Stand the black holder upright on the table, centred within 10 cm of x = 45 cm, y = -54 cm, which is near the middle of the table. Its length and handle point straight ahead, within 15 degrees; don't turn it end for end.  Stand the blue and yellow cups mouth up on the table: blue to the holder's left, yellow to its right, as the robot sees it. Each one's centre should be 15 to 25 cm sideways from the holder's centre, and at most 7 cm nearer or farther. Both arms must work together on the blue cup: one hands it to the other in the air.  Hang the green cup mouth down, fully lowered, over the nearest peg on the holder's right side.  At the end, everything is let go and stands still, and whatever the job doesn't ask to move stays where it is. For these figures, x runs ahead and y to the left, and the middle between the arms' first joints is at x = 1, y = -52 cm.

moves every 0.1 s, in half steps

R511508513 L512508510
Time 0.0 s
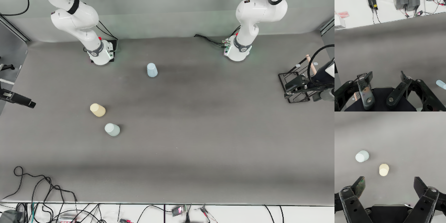C570 R358628305499600503403498525085e361572422 L611623305501600493401502511085e622570428

R524516523500498500500 L527516520502498499500
R551532551500494500500 L559534544503498501500
R579544580497492499500 L588548565504496500500
R600554608496490500500 L612560589
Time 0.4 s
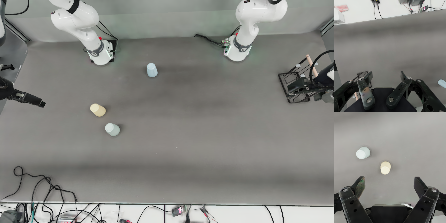C570 R365634309499600505402498522085e361571426 L619629308502600497400502509085e623569430

R610558630496490500500 L622564604503496501500
R610562643494490502500 L623566614503496501500
R605564645494490502500 L621568619503498501500
R601566642494490502500 L620570616503498501500
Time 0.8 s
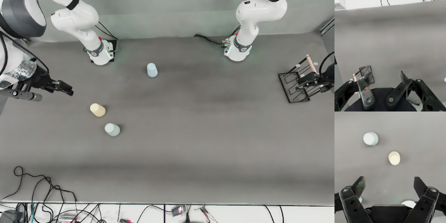C570 R383643326500600505401499516085e361568440 L638640322501600501400501505085e626567440

R598568637492490503500 L619572614502498499500
R596568633492490503500 L620572611501498497500
R598568632494490500500 L622570611501498497500
R599566630493490498500 L621570609501500497500
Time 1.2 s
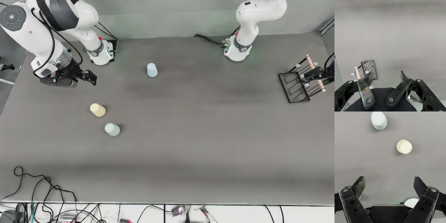C570 R399655344498600505400497509085e360568453 L657652337499600505400499501085e628567449

R603566628495490498500 L621568607503500497500
R605564628494492496500 L621568607502500495500
R607564627494492496500 L620566605502498495500
R605562628494492496500 L619566603503498497500
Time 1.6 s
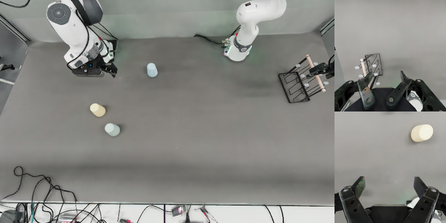C570 R416666362497600503400497502085e359568460 L676663352499600509400499498085e629567452

R604562626496492495500 L618566601503500497500
R603560624496492495500 L620566600503500497500
R603560622496492495500 L622568598503500497500
R602560620496492495500 L617566591505500496500
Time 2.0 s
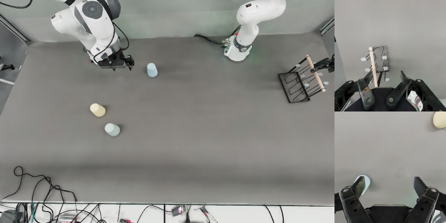C570 R432677380497600502400497496085e359569463 L694674367498599510400498495085e631567453

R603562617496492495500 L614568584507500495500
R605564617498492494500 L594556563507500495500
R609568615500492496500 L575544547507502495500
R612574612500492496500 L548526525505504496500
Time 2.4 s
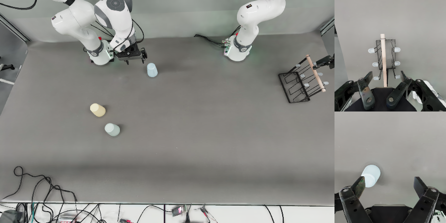C570 R447686397498600499401498490085e362569463 L707682377497599512400498492085e634568450

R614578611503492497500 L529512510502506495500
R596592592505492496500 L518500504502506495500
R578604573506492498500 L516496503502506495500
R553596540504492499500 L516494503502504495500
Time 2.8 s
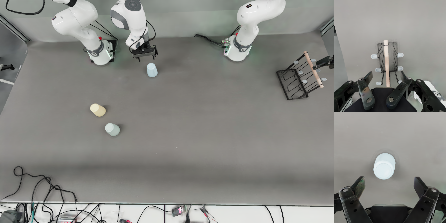C570 R460699411500600500401500485085e370568455 L708684378498599513400499493085e635568449

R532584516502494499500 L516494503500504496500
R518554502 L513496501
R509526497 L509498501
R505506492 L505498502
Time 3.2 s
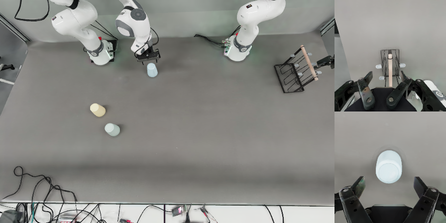C570 R463709414500600503401500483085e376569447 L710683378500599513400500494085e635568449

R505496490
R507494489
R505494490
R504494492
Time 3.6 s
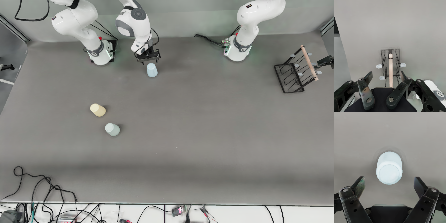C570 R463708413500600501402500483085e376569446 L710683378500599513400501494085e635568449

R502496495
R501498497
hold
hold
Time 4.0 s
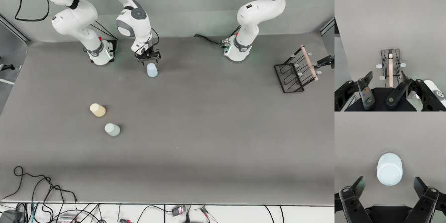C570 R463708412500600500401500483085e376569446 L710683378500599513400501494085e635568449

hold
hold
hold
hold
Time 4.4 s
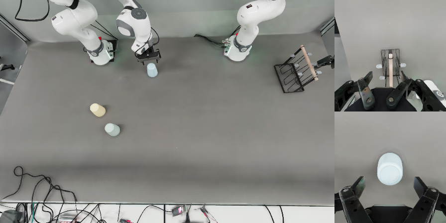C570 R464708412500600500401500483085e376569446 L710683378500599513400501494085e635568449

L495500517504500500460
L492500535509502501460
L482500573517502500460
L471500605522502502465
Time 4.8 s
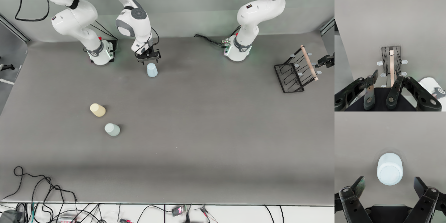C570 R464708412500600500401500483085e376569446 L711683383501598519400502496049e634568450

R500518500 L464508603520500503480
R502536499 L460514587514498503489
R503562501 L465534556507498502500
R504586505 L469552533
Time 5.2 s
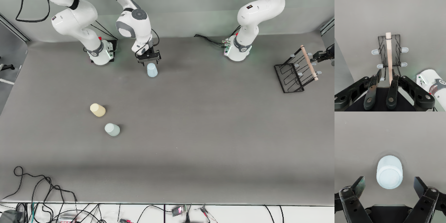C570 R464711411500600497402500483085e378570444 L709687395500596527400500498034e634567452

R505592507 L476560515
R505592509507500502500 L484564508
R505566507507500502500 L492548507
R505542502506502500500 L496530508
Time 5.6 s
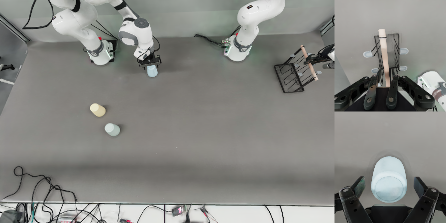C570 R463722412500600499402499482085e384572434 L706694396500596527400500499034e634568451

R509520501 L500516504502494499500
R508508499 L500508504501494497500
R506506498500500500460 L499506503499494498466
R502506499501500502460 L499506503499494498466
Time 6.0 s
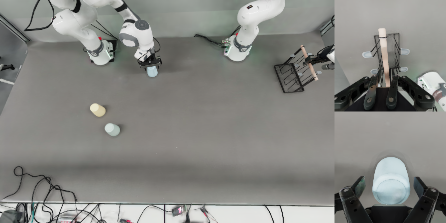C570 R464723412500600499401500483077e385573432 L706695396500596527400500497026e634568450

R501508502503500501460 L500506504500496500467
R501508504503500501460 L497506503502498499482
R501508504503500501460 L497506503500498500486
R501506504503500501460 L497504503500498500486
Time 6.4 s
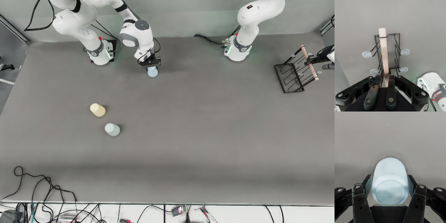C570 R464723412500600499401500483063e385573432 L706695396500596527400501496014e634568450

R501506504503500501460 L497504503500500500486
R501506504 L497504503
R501506504 L497504503
R501506504 L497504503
R501506504 L497504503
R501488504 L497484503
R501468504 L497464503
R500424494502500493490 L490420502
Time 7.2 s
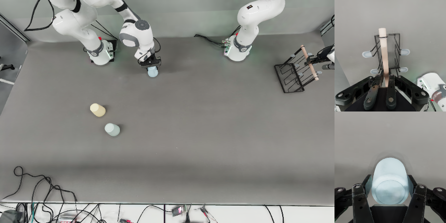C570 R465722412501600500401501484063e384573434 L706695396500596527400501496014e634568451

R496384484503498486490 L485378499
R483360453498496467490 L454362485
R470354424495498451490 L424364468
R454368404490498440490 L378398453
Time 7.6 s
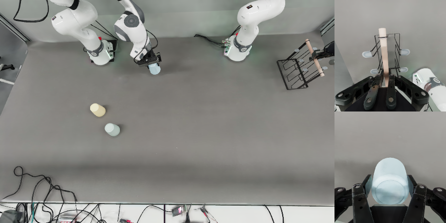C570 R469705405519598505403520484063e376569444 L702682395499596529400501495014e631568458

R447386398490500431490 L345432444
R451400403491500429490 L320458439
R462406408494500426490 L304474438497502503490
R470404407495500423490 L301476439496502506490
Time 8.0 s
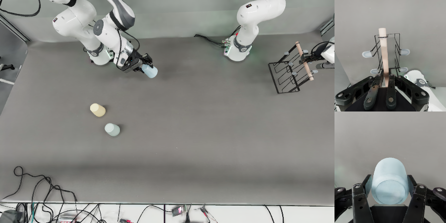C570 R463693388550587502415550484063e364568451 L679679385502596529400503497014e627568464

R477396402495500419490 L304474443496502506490
R483388402496500414490 L306470444496502506490
R490376399497500412490 L307468446496502506490
R494374398495500412490 L307468446496502506490
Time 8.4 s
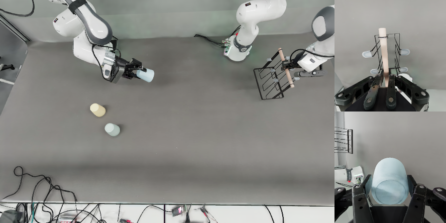C570 R459681373579561503440578485063e358568447 L653679375503596528400504498014e625568464

R494376398494502415490 L308470447498502507490
R495384395493504417490 L308470447498502507490
R497396388494504419490 L309472445500502506490
R498410386494504426490 L308474441501502508490
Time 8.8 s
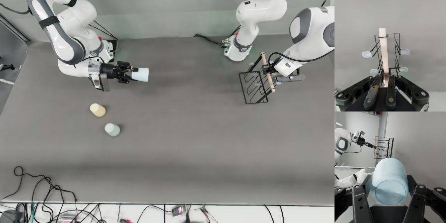C570 R456663361597524504477596486063e358568441 L627678369504596526400504499014e624568462

R499420381493506428490 L304476438503502508490
R502440397494506443490 L302480439503502508490
R504454413492506456490 L301482439503502508490
R506468440491506471490 L296482443503502509490
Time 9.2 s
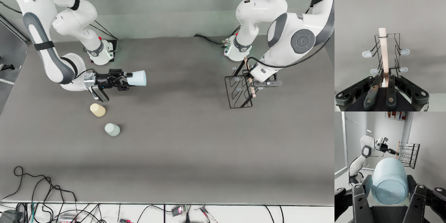C570 R455657349600498504502599487063e366571427 L601677362505597526400505500014e621567453

R507470461490508480490 L293482449503502509490
R503470473492508484490 L291480454503502509490
R501466480491510486490 L289480459503502509490
R499468481491510488490 L286480464504500511490
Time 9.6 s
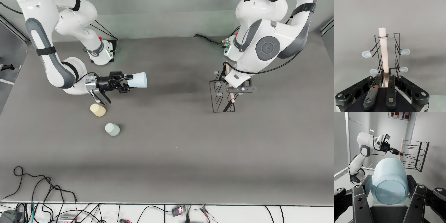C570 R456656347600495504505599486063e369572424 L574678355505597525400505501014e617568441

R499470481491510488490 L286480468506500511490
R499474485494508489490 L285480471506500511490
R497482492495506493490 L285480473508502510490
R499490498 L285478473507502508490
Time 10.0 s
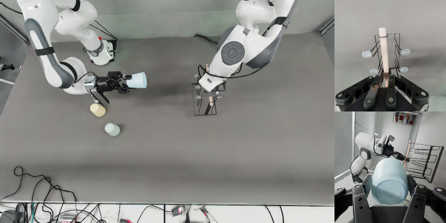C570 R456653344600491501509598483063e369572424 L546678351503597524400503500014e610572427

R501496502 L290478473507504508490
R500498506 L299480474508504504490
R500498506 L305482474507504502490
R498498505 L332504477507504502490
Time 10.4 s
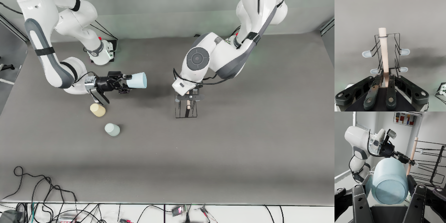C570 R456653344600491501509598483063e369572424 L518679348502597525400501501014e600580413

R497498503 L356526479507504502490
R497498503 L402540487507504502490
R499498503 L440542492507502502490
R499496503 L467518497
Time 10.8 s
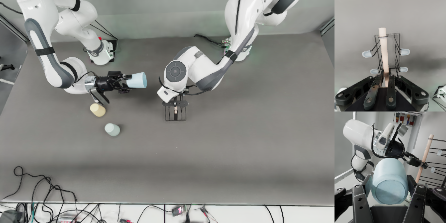C570 R456653344600491500509598483063e369572424 L505689346502596527400502502014e591590403

L478492498
L481470501
L482462502
L484462504
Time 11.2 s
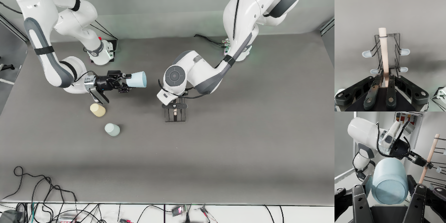C570 R456652345600490500510598483063e368572424 L504691345502596527400502501014e591591402

R499504498 L485466506
R501504497 L488470509
R501504497 L494476513
R501504497 L498484511
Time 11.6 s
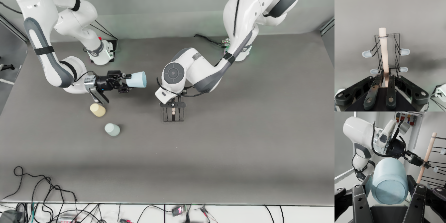C570 R456653345600490500510598483063e368572424 L502688345501596527400500502014e590591402

L501492508
L502498506
L503502503
L501502502
hold
L501518502
L501532502
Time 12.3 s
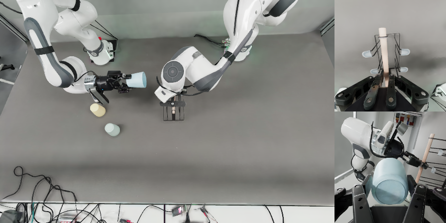C570 R456653345600491500509598483063e368572424 L503687346502596527400501503014e590591402

L501540502
L499546498
L495544493
L492542490
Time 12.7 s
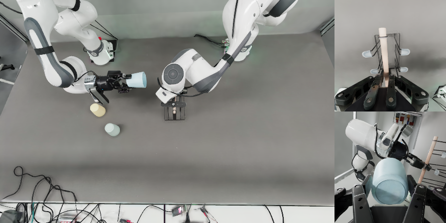C570 R456653345600491500509598483063e368572424 L504691347503596528400502502014e590591402

L491532488
L491524488
L491518488497500503520
L492514490497500503520
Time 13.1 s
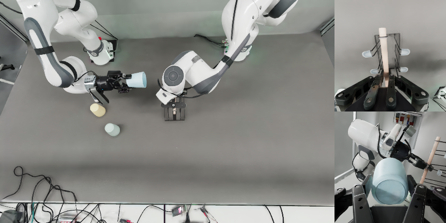C570 R456653345600491500509598483063e368572424 L503693347502596528400502502018e590592402

L492514490497500503520
L492514490499502503512
L495514493
L496514495
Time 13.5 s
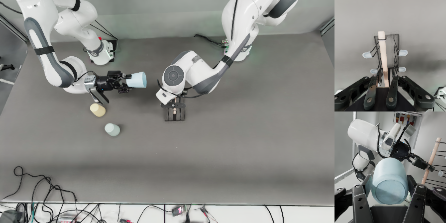C570 R456653345600491500509598483063e368572424 L503693346501596528400501502034e590592402

L496514495
L499514496
L499510496
L499504498
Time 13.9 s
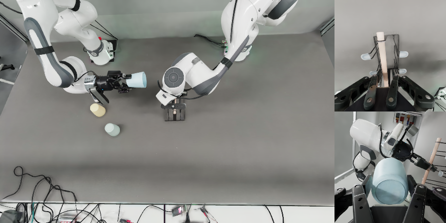C570 R456653345600491500509598483063e368572424 L503695346501596528400501502034e590592401

hold
L497496499
L497496499
L498480494
